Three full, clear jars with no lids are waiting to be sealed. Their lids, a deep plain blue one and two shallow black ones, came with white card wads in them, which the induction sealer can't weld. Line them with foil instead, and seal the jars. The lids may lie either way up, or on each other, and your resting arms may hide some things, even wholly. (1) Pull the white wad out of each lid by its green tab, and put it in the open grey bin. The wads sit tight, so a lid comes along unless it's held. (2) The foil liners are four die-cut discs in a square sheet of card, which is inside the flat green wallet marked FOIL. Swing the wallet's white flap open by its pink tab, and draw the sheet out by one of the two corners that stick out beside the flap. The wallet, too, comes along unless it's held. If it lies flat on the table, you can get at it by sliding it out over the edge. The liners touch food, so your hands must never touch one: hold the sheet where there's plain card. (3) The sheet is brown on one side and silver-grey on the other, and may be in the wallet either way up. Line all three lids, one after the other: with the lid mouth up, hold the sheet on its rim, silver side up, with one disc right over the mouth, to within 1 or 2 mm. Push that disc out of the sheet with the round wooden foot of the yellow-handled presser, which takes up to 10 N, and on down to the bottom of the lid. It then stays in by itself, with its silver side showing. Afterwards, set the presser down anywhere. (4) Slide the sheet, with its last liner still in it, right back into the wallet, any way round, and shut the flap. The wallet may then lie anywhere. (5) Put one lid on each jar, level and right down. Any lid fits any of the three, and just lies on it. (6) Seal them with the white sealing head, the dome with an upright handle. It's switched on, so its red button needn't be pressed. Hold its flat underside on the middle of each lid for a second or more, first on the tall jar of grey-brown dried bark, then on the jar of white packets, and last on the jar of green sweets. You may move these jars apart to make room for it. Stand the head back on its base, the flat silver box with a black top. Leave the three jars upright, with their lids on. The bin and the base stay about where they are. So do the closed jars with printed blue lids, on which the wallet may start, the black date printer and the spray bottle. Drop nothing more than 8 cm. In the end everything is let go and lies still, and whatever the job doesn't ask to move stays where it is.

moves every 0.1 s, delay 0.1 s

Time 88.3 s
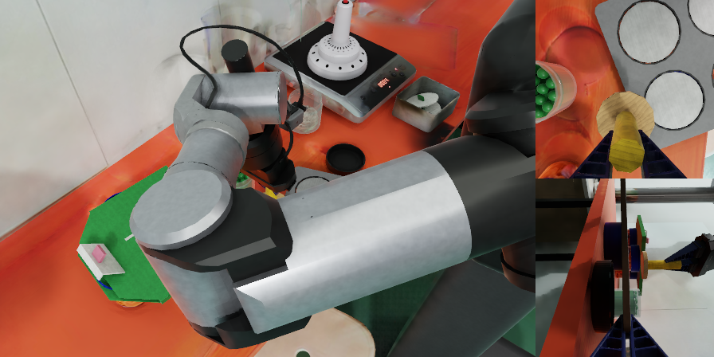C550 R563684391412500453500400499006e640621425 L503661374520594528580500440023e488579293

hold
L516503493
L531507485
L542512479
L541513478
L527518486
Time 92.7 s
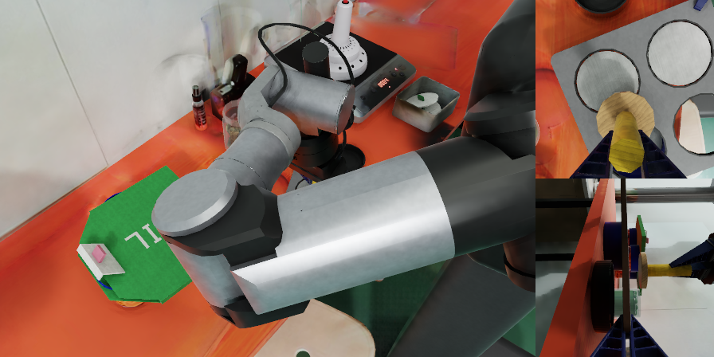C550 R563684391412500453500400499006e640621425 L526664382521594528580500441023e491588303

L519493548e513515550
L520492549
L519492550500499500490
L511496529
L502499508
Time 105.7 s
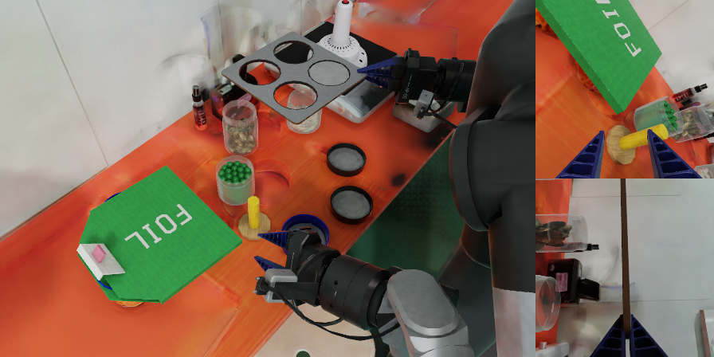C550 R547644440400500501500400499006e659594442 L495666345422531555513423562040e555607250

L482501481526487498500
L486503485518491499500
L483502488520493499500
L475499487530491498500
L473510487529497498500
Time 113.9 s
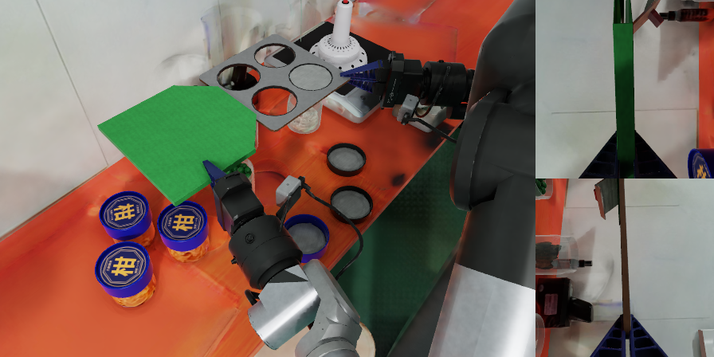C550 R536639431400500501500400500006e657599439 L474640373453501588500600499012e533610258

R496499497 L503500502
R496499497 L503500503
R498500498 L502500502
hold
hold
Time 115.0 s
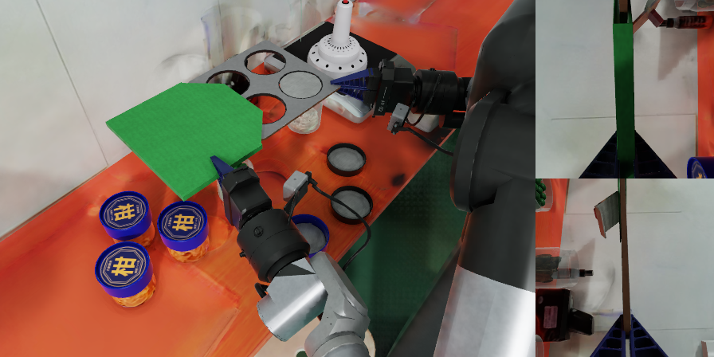C550 R529641424400500501500400499006e654607434 L478641377453501588500600499012e537614260

R476499477 L514499513
R476500477 L515499513
R475500478 L514499512
R475501478 L513499512
R476500478 L513500513
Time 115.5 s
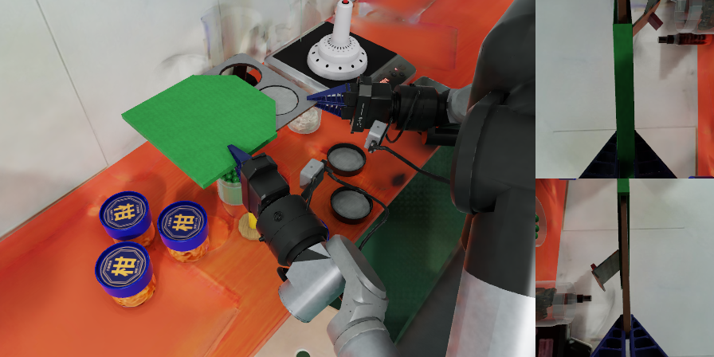C550 R517640413400500501500400500006e648617426 L485640383453501588500600499012e544619263

R486501487 L508500507
R495501496 L503500502
hold
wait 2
R498501499 L502500501
R497501497 L503500502
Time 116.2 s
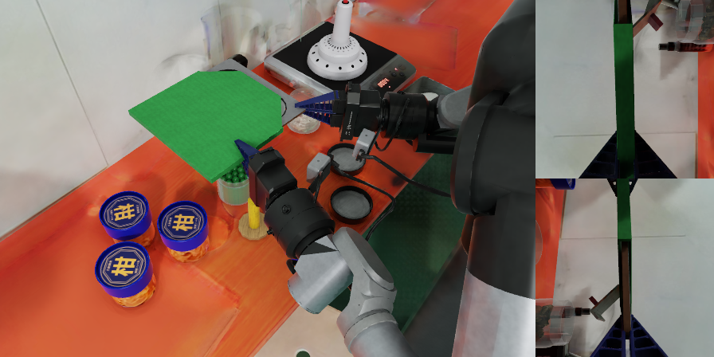C550 R512640408400500501500400500006e644622421 L487640386453501588500600499012e547621266

R496501497 L504500503
R497501498 L503500502
R497501498 L502501502
R497501497 L503501502
R497501497 L503500502
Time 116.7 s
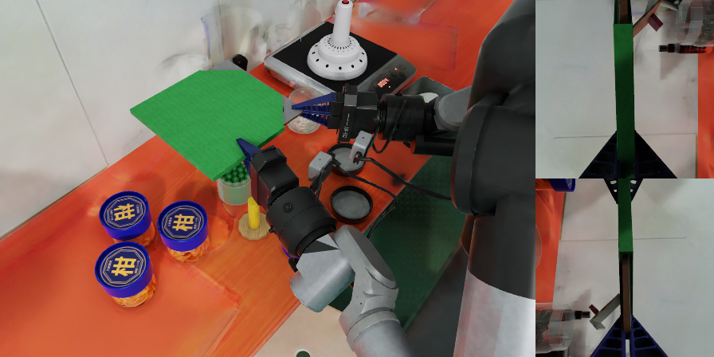C550 R511640407400500501500400500006e643623420 L488640386453501588500600499012e548622266

R497501497 L503500502
R498501498 L502500501
hold
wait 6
R500500499500499499518
R500500499500499500518
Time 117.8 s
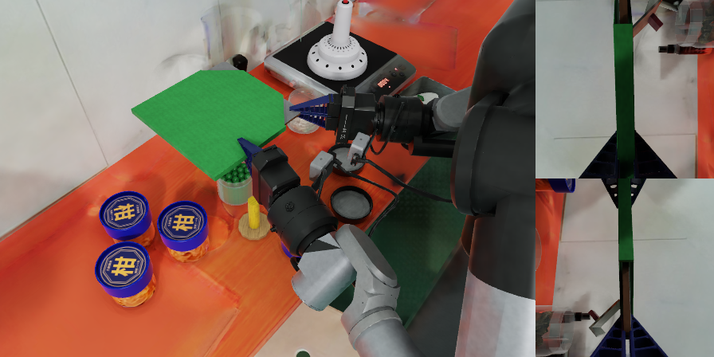C550 R510640406400500501500400500007e642624419 L488640387453501588500600499012e549622267

R501500499500500500513
R501503501 L498498500
R501502501 L498498500
hold
hold
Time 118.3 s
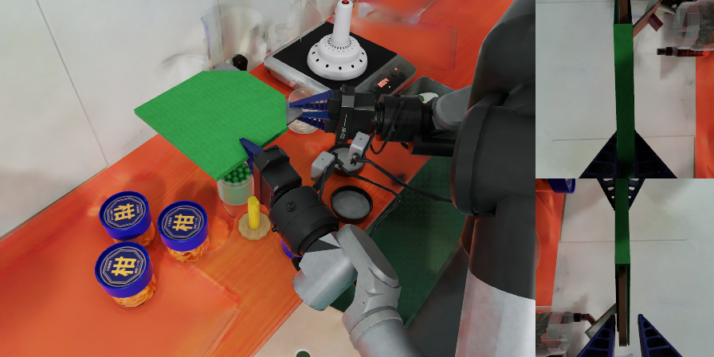C550 R510640406400500501500400499021e643623420 L489641387454502589501600499012e549622267

R510501504
R519501509
R523501512
R523500511
R505516516500500500479
R486533521500500500479
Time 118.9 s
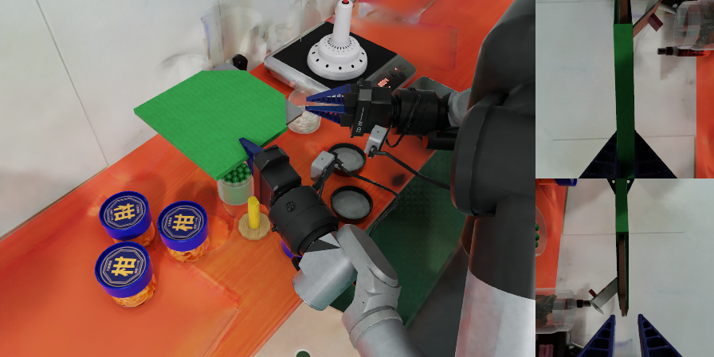C550 R518641411400500501500400500016e647619424 L489641387453501589501600499012e549622267

R473538522501500499490
R469536519
R460525513
R454517507
R450510502
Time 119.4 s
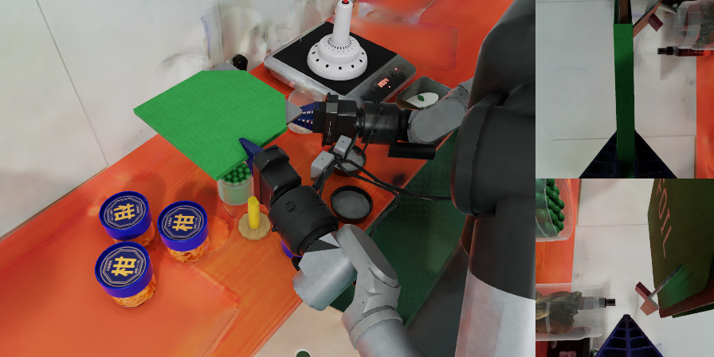C550 R503657420400500501500400501000e630622428 L489641387453501588501600499012e549622267

R450510502
R472497503
R494485505
R508484509
R511485511
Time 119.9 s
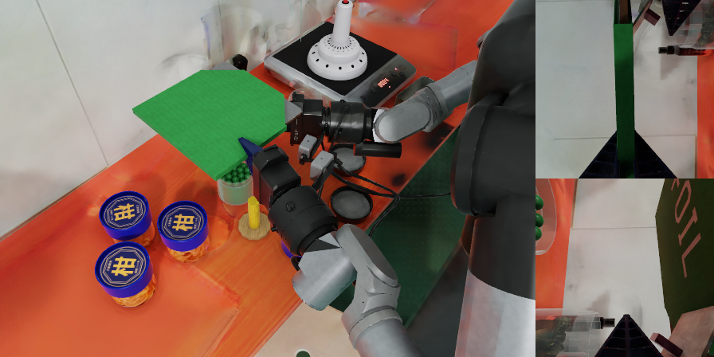C550 R489656421400501501499400500000e617624426 L488640387453501588500600499012e549622267

R510485510 L502502500
R508484508
R504489504
R501494502
R499497501
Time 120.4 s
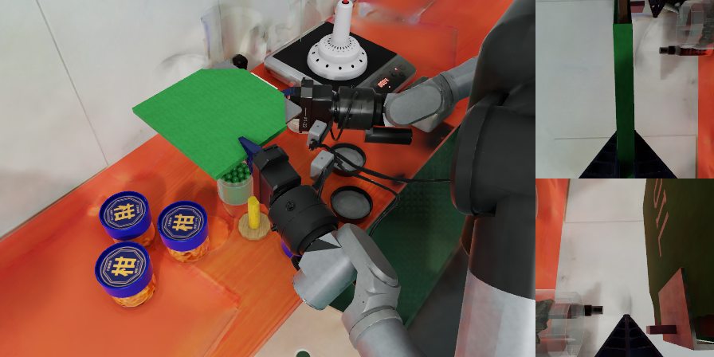C550 R493651425400501501499400500000e624622429 L488640387453501588500600499012e548622266

R499497501
R499497501
R499497501
R499498501
R500498501
hold
R519506504497501500540 L496496492511500488490
R539513507494502499540 L492492484522500476490
R534516503481504493540 L489489482526500474490
R517506498468506491540 L490488484527500474490
R506493498468507494540 L490492483526500473490
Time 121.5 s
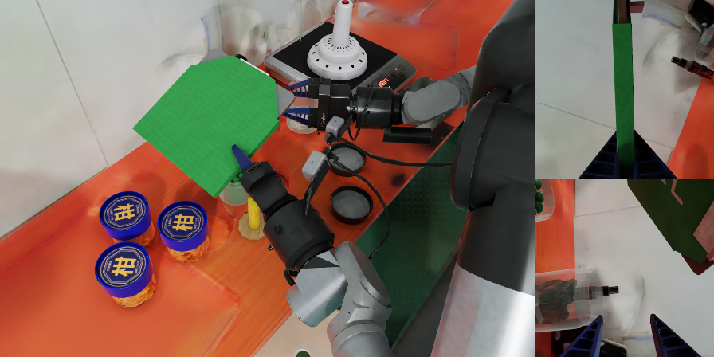C550 R503653428400506506495402519049e633621430 L486638381452490587533590529012e538617262

R505497497479504495540 L494494490515499485490
R506498496475505494531 L493495490516499485490
R507499497468507492517 L490495485524499476490e490498503
R506495494465507492506 L488498481526499473490
R506494494465506492500 L489500482527500473490
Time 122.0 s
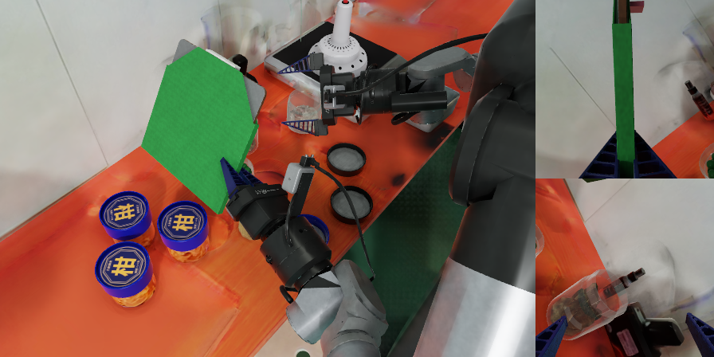C550 R506651429403523512491427568102e636617433 L482637373445479581563552557012e533614262

R506494496465507492500 L489501482527499473490
R506494498465507491500 L489503481527499473490
R506493498465507492500 L490503481527499473490
R506493500466508492500e499480517 L489505481526499473490
R506495500466508491500e500481515 L489505482527499472490
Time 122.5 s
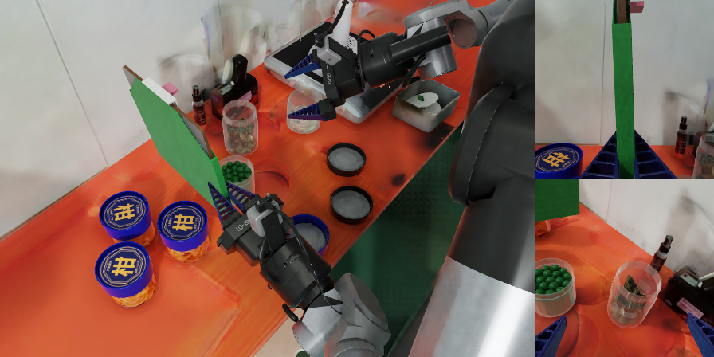C550 R510649427410544502496486599103e633605446 L476640363432475569573484566012e532615262

R506494501466509492500 L489508481527499472490
R506494503466509492500 L489509481527499473490
R506495503465508491500 L489511480526499473490
R505495505466509492500 L489512480526499472490
R506496505466510491500 L490515481527499472490
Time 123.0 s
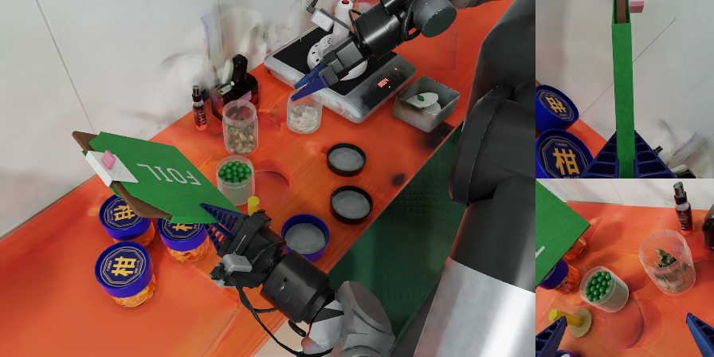C550 R513645426418553480515554583103e633593455 L470648352419485557543419540012e533613261

R507499503468508491500 L490517482527499473490
R503499506480506495500 L493510489515499485490e494496498
R504500506477507494500 L493512488515499485490e493495498
R506497503468509492500 L491516486523499477490
R507498506464511490500 L493522489514499485490
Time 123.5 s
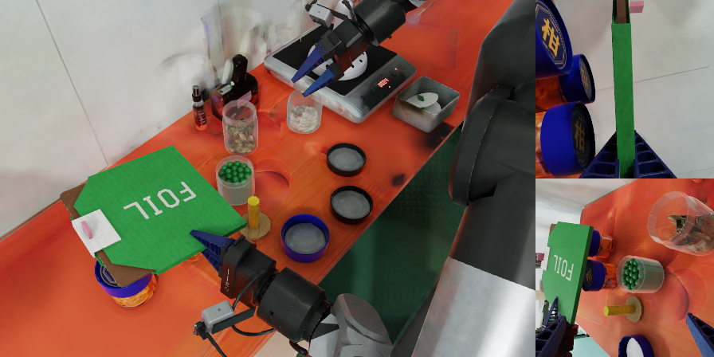C550 R516642425422549462532584544103e633589456 L466657344415499553504400503012e531612260

R506498506465510491500 L497521497504500497490
R506498505465510491500 L499522501
R507499505465510490500 L498521501
R507499505464510490500 L498515501
R506499505464510490500 L498509501
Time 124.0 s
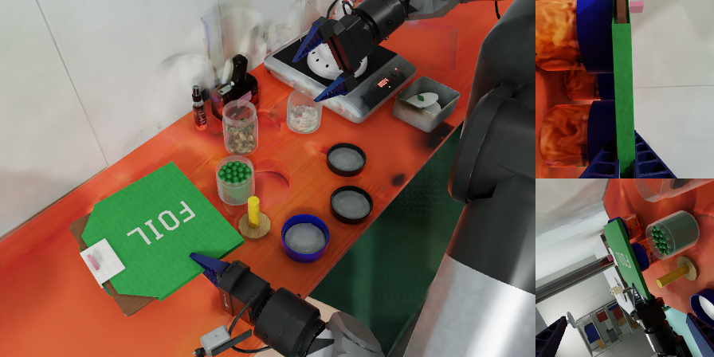C550 R518638425422535448548587486103e634597452 L466669343415500553500400501012e532615264

R504503504479507494500 L498502502501499500528
R502505504495503498500 L499500502501499500528
R501504502 L499498501501499500522
R501504501 L499497501502499500505
R501504501 L499497501
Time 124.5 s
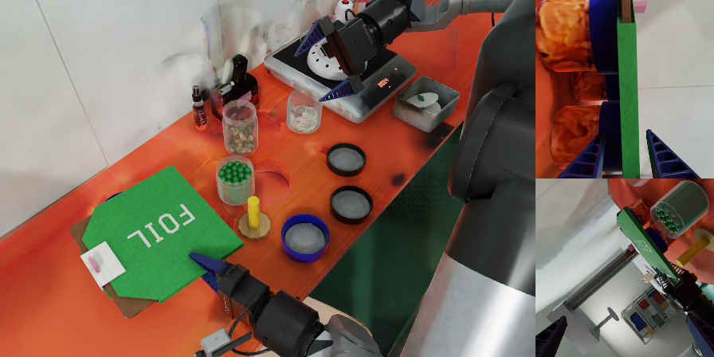C550 R520638426420527446551578463103e634601449 L466671343415500553500400501038e532617265

R501504502 L499497501
R501503501 L499498501
R500502501 L499498501
hold
hold
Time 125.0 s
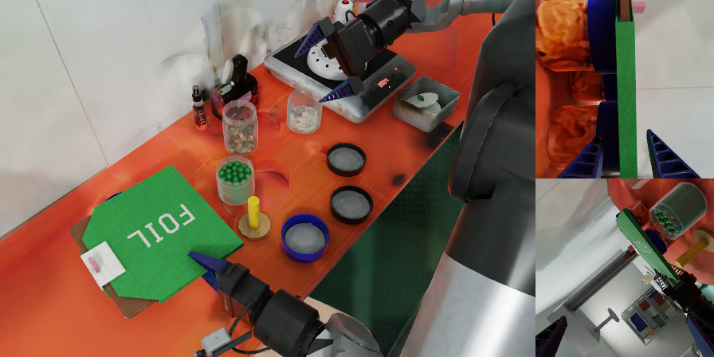C550 R520638426420527446551577463103e634601449 L466670343415500552501400500038e533617265

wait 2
L514500492
L528500483
L536503477
L535502477
L540504501483504501540
